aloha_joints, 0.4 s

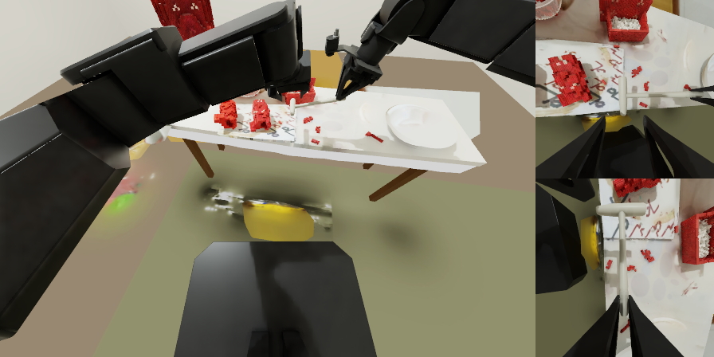R joints -89 37 90 -70 -88 50 73, 636 -182 151, 5 25 -97, 99 -14 1, 11. L joints 76 -10 -74 96 76 76 -69, 619 -39 159, 40 -27 -87, -12 -96 24, 50. Torso joints 260. Base. Camera 219 27 397, 50 -1 -87, 0 -100 1
[1.324, -0.173, -1.284, 1.670, 1.329, 1.318, -1.206, 0.50, -1.558, 0.653, 1.569, -1.216, -1.530, 0.871, 1.283, 0.11, 0.260, 0.000, 0.000, 0.000]

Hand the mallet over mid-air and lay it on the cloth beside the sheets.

[1.299, -0.168, -1.280, 1.671, 1.322, 1.319, -1.206, 0.50, -1.561, 0.653, 1.572, -1.216, -1.533, 0.871, 1.271, 0.00, 0.260, 0.000, 0.000, 0.001]
